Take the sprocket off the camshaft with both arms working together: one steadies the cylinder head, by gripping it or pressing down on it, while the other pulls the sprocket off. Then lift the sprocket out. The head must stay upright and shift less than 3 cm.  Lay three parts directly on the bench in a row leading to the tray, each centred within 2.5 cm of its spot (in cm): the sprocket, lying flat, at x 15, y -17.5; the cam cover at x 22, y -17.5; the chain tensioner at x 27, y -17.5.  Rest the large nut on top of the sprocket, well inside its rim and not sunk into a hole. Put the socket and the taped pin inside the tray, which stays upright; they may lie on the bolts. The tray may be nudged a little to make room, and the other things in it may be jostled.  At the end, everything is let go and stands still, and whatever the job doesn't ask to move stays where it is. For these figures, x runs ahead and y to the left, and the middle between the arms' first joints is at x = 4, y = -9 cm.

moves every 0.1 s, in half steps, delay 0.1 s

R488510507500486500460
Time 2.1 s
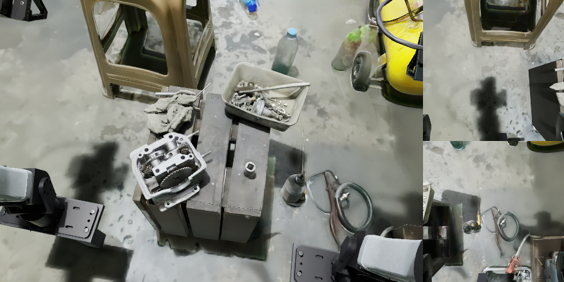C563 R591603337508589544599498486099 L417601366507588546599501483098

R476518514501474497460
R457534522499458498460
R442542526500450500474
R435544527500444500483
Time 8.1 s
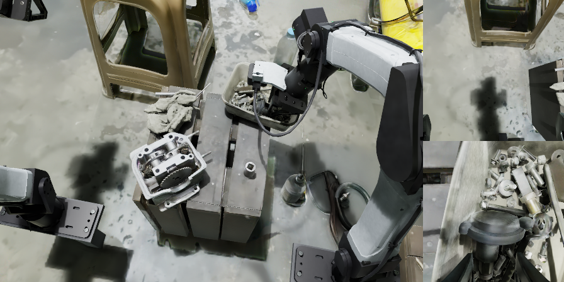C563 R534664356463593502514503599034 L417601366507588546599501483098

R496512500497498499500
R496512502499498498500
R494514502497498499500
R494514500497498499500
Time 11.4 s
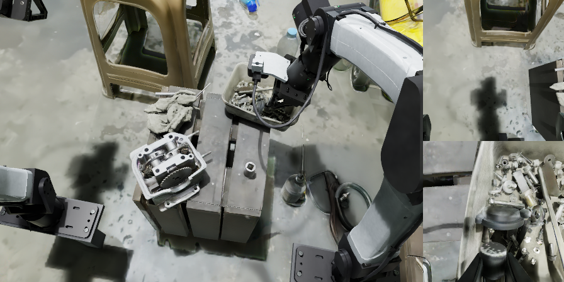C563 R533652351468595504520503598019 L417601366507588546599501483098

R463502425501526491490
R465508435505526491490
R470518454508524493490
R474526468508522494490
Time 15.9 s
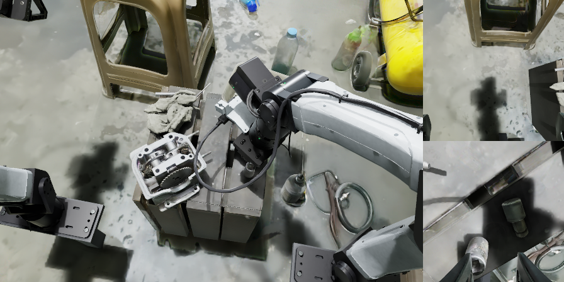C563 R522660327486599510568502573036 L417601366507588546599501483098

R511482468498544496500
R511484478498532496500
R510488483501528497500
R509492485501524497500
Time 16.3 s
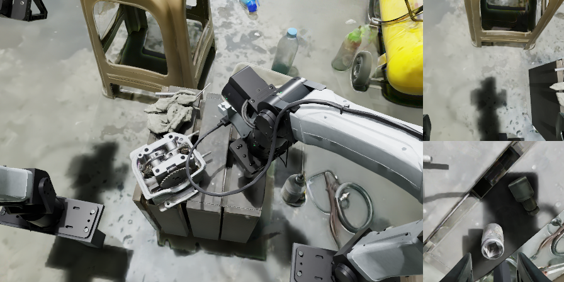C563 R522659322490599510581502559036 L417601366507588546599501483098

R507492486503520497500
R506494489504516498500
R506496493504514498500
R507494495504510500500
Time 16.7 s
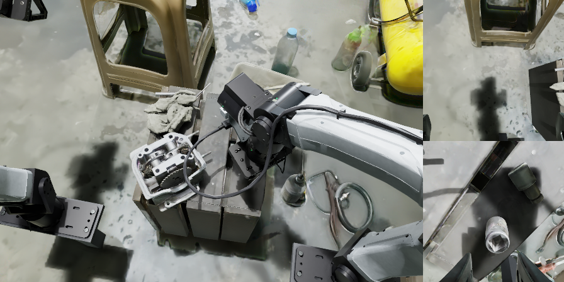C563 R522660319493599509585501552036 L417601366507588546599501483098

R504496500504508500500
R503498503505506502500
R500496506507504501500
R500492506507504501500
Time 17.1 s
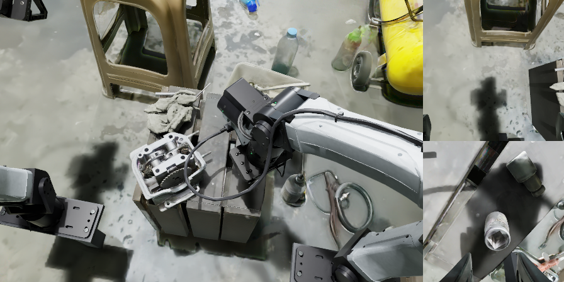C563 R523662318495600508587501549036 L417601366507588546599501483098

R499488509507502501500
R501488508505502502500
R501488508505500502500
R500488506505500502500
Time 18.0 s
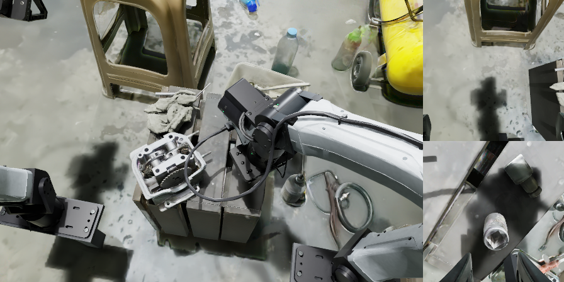C563 R523661319494599511588500548036 L417601366507588546599501483098

hold
R496508506503500501500
R491518510503500503500
R494532511
R499546507
R502552504
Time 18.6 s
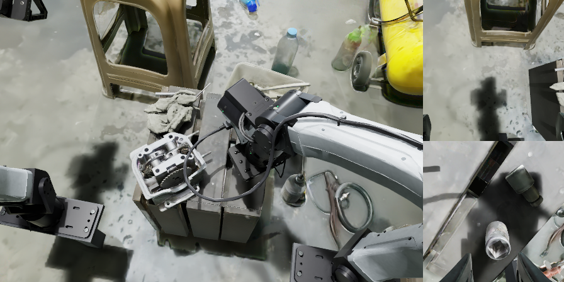C563 R522663320492599514588501548036 L417601366507588546599501483098

R502550504
R502536506
R502532506497500497500
R503530503
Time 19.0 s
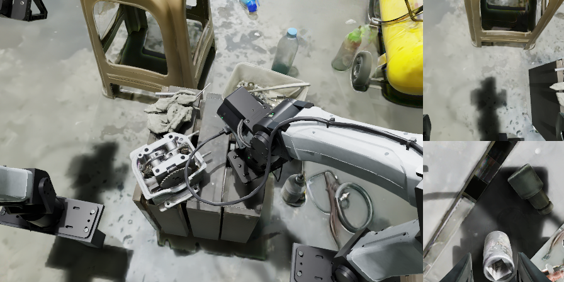C563 R521668321492599514588501548036 L417601366507588546599501483098

R504532500
R507532497
R507532497
R507528497
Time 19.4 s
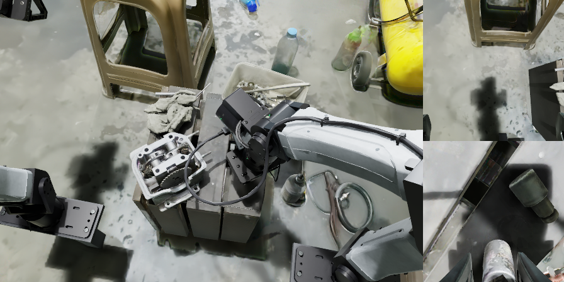C563 R521670321492599513588501548036 L417601366507588546599501483098

R507528497496500495500
R507530497496500495500
R509526496496500495500
R509522496494500496500
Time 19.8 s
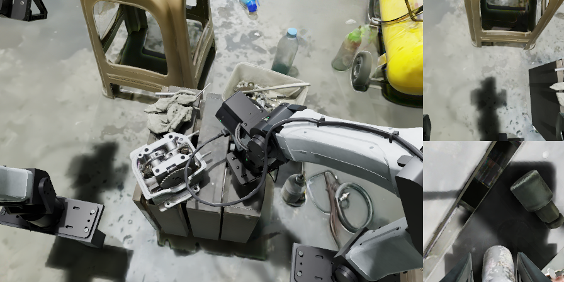C563 R521672321492599513588500548036 L417601366507588546599501483098

R507518497494500496500
R507516497494500496500
R507516495
R507514495
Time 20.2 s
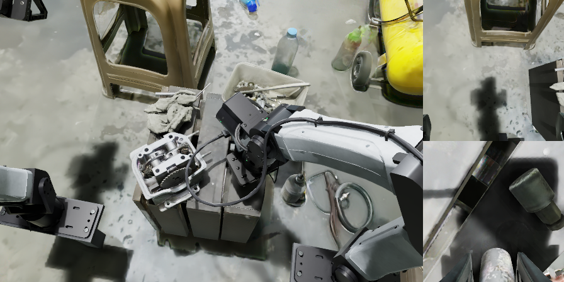C563 R522673321493599513588500548036 L417601366507588546599501483098

R505512496497498497464
R503508497497498499464
R502506495497500499479
R502506495497500499479
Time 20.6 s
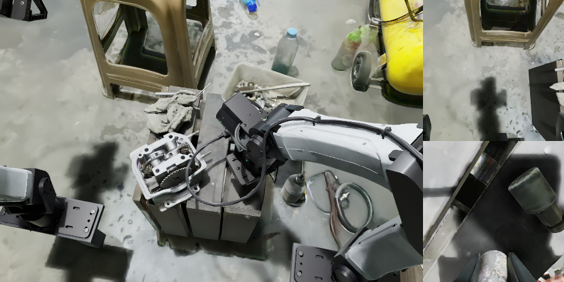C563 R522674321493599512588500548022 L417601366507588546599501483098

R504506494497500499479
R502506495
R502506495
R502506495
R504506494
R502506495
R503506497
R504506494
R502506495
R509500490494500496490
R514492486493500494490
R514470486491502495490
R511450489493506494490
R503424507497516499490
R494408522502526504490
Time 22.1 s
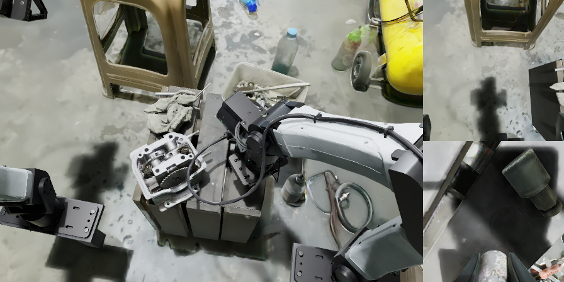C563 R523670320497600508588499547022 L417601366507588546599501483098

R493408542503538503490
R496416554503546503490
R501440565502548499490
R503464570498550496490
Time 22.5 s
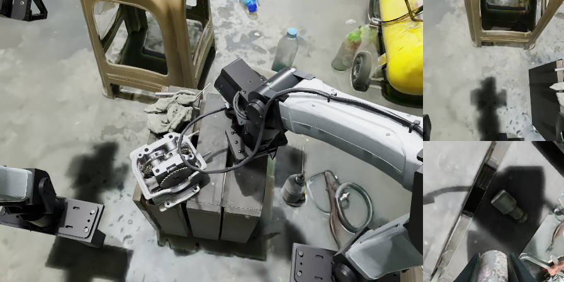C563 R520657328494599513594501533023 L417601366507588546599501483098

R505486571496548495490
R504490574496546495490
R503490576497546497490
R502488579498544496490
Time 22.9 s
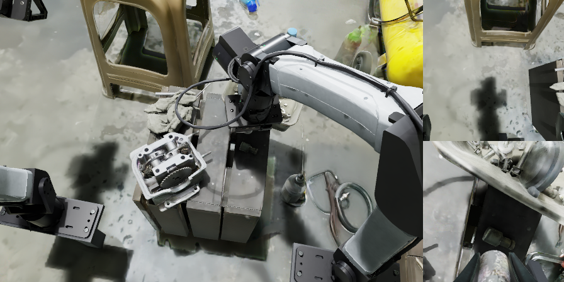C563 R520655343499599512600500509023 L417601366507588546599501483098

R500488580499542498490
R500490578501540497490
R498496570501536497490
R500504563501532497490
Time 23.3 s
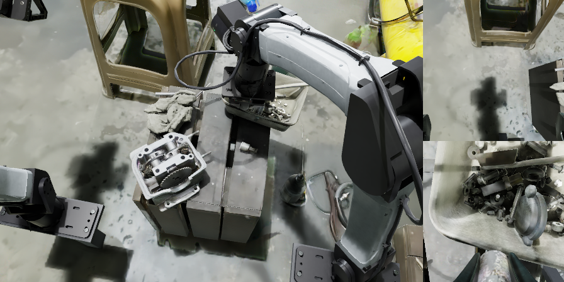C563 R519655355500599513600501492023 L417601366507588546599501483098

R501516549501524497490
R503524540501520497490
R504530526501514497490
R503530518501510497490
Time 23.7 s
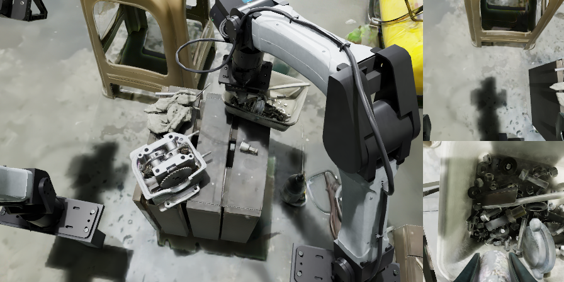C563 R518659363502599512598500481023 L417601366507588546599501483098

R501526517502508499490
R501528513502506499490
R503524507
R503526503
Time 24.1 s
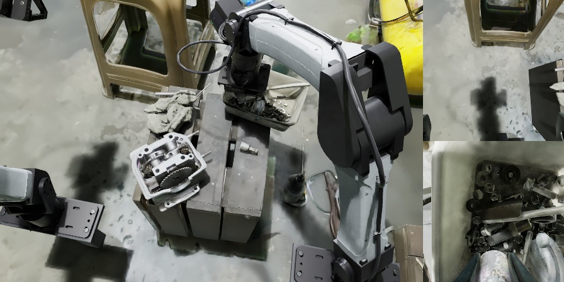C563 R518662365502599513598501479023 L417601366507588546599501483098

R505524502
R505522502
R505524502
R504524500
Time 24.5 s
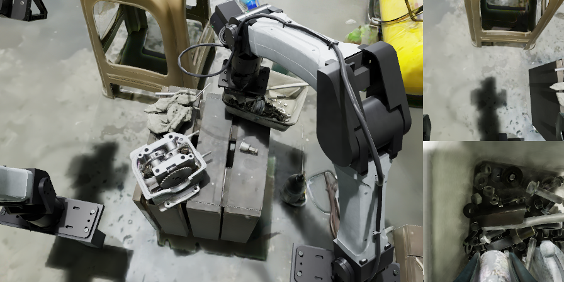C563 R518665365502599513598501479023 L417601366507588546599501483098

R504522500
R505522502
R506520504
R505518502
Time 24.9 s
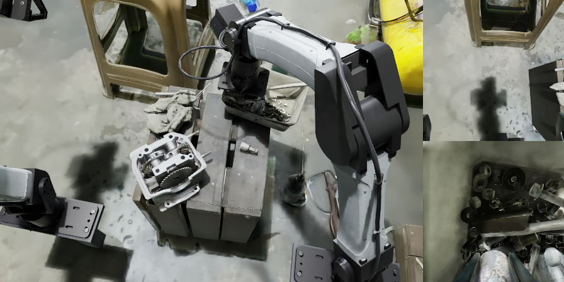C563 R518667366502599513598501479023 L417601366507588546599501483098

R506514500
R506514500
R506514500
R506514500
R506514500
R506512500
R506512500
R506512500
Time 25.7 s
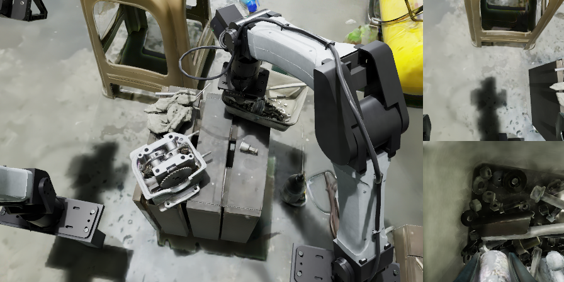C563 R518667366502599513598501478023 L417601366507588546599501483098

R506512500
R502504495
R501498491
R501498491498500496515
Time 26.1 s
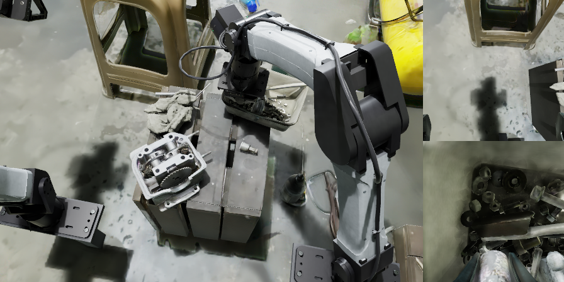C563 R518667366502599513597501478023 L417601366507588546599501483098

R501498491498500496515
R501498491498500496514
R497490493
R497490493
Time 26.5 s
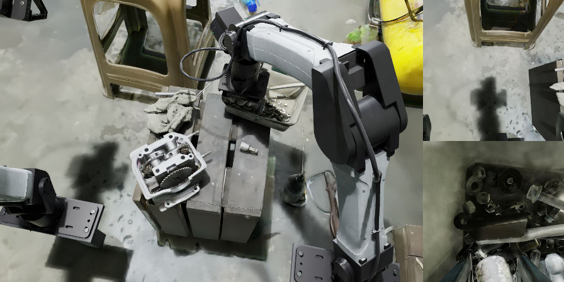C563 R519669366503599513597500476036 L417601366507588546599501483098

R497490493
R497490493
R497490493
R497490493
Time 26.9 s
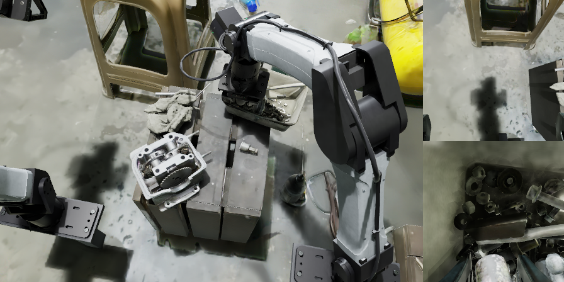C563 R519669366503599513597500476037 L417601366507588546599501483098

R497490493
R497490493
R497490493
R497490493
R498490494
R498490496
R498490496
R497490497
R495490498
R496490500
R496490500
R494490500
R494490500
R494490502
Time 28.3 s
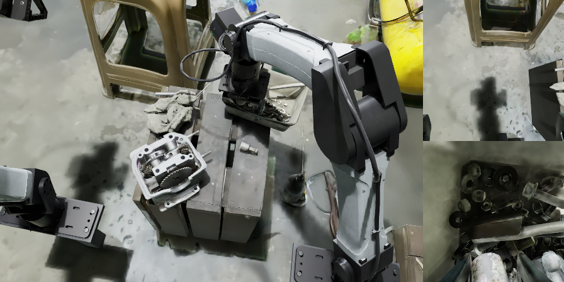C563 R519669365504599512597498476037 L417601366507588546599501483098

R495490504
R496492506
R497494503
R497496503
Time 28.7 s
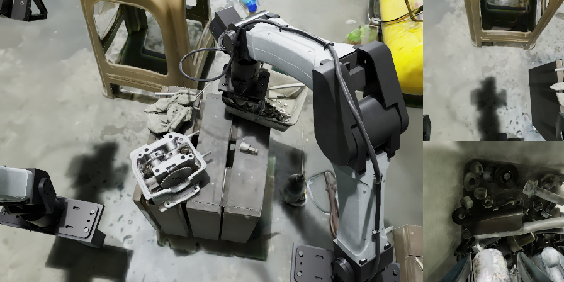C563 R519668365504599513597499477037 L417601366507588546599501483098

R497498503
hold
hold
R501490497 L519512488495508498460
R504480494 L537524474488514498460
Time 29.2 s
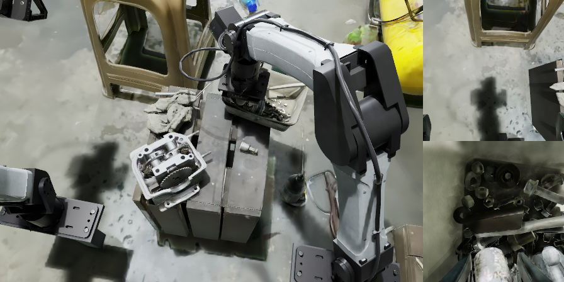C563 R519668365504599513597499477037 L417601366507588546599501483079

R507464486497502499500 L554536463483522496460
R509452481493504499500 L563542453479524496460
R497438477490514502500 L565540447479524496460
R485426474490522506500 L566540445478524494470
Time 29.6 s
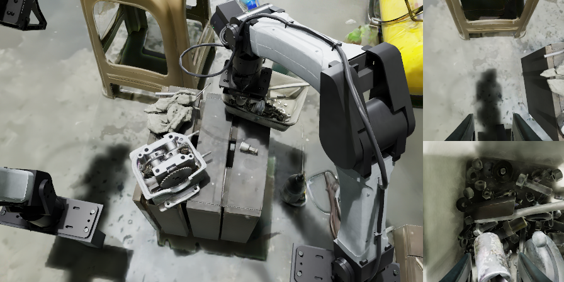C563 R519661364503599512597500476037 L426607361513592537595499470015

R472428458487532512474 L565542443477522492485
R463434442486536514474 L563540444477522492500
R472458447487528510485 L545528456482514492500
R472470442485530511500 L545528456482514492500
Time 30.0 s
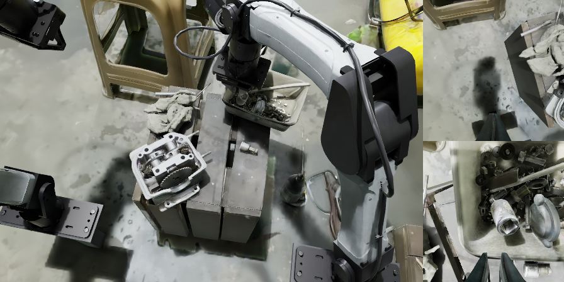C563 R513649358497600509593506464011 L436614354519595525590494457000

R469478439485534511500 L550532454482516492500
R463480426483538511500 L562540446477522492500
R457482416482540514500 L568540444477524492500
R459488411479540513500 L567538447477522492500
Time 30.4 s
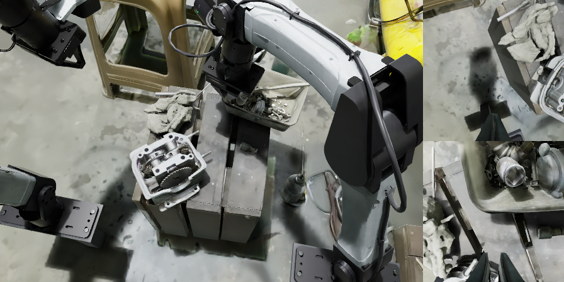C563 R508645351492600505587510452011 L443618349522596516585489449000

R461494415479542513500 L568540449477522490500
R460496419481542512500 L566544451473522492500
R459496422481542512500 L567548453473524492500
R457498427483540511500 L564548455471526492500
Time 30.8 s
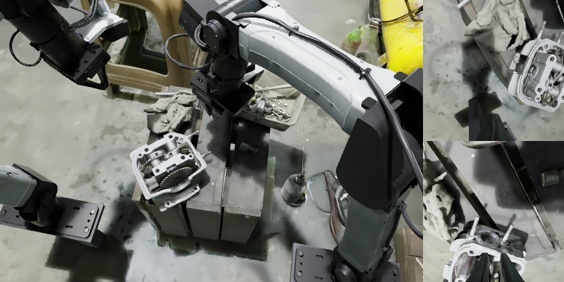C563 R502642338485599499578511438011 L453624342526597503577481439000

R457500431484538513500 L559548454471526492500
R461506436485534511500 L552544459472524494500
R464510439487532510500 L546544460474526494500
R465512447489528509500 L541540464476526495500
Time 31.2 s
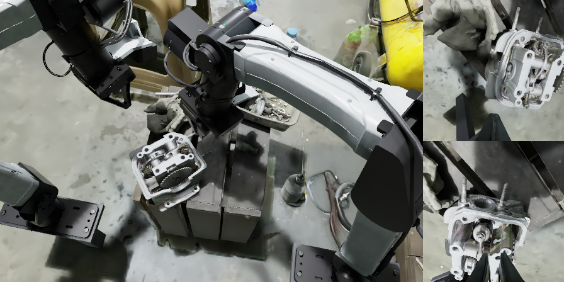C563 R495640325478597496566512426011 L463633336527595486567471432000

R470516452490526506500 L535536464478524494500
R473516459490522506500 L531530466478522494500
R477518464491520504500 L528528467481520495500
R481518469491516504500 L526526468481520495500
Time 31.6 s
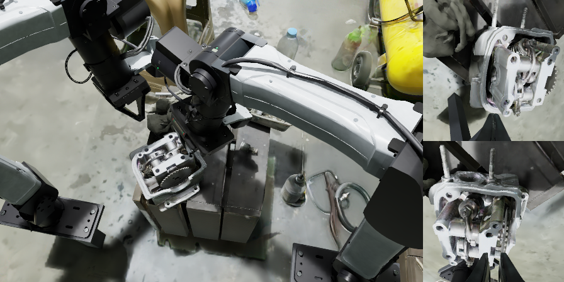C563 R491640318474596495559511420011 L468637333527594477560465428000

R482520471492514501500 L522524469481518497500
R488518481494510500500 L515516474484514498500
R489520483493508499500 L512514476486512497500
R492522486495508498500 L509512475486510497500
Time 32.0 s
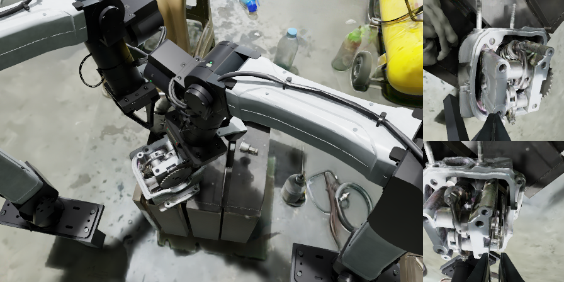C563 R488641315472596494555510417011 L471641331526592470555461426000

R494522485495506498500 L507512475487510499500
R495526487494504496500 L509514475485510500500
R495526489493504494500 L509514475485510500500
R497526493493504494500 L507512475487508499500
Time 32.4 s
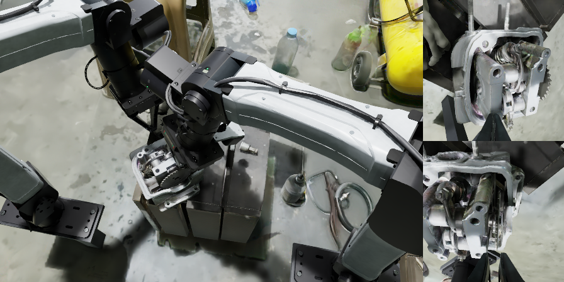C563 R487642313472596493554510416011 L473642330526591467552459425000

R497530493493502494500 L507510475487508499500
R498536494493502492500 L507510475487508499500
R498536494494502492500 L504510479487508499500
R500536494494502490500 L501506480487506501500
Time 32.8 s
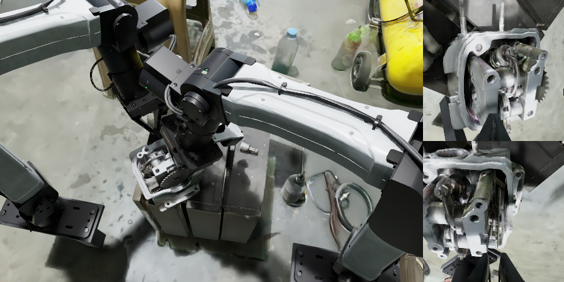C563 R486642313471595493553510416011 L475644329525590465549457425000

R501536493494502490500 L499504481489504500500
R503536497494502490500 L497502482489504500500
R503534497494502492500 L497502482489504500500
R503534497494502492500 L497502482489504500500
